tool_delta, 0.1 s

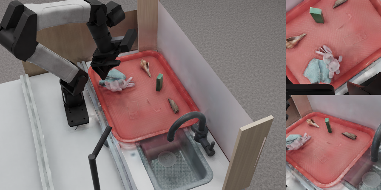R -128 813 927, 31 95 -9, -26 -1 -97, 68. Camera 904, 0 71 70, 100 0 0

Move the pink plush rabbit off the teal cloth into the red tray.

R500505509499500501499
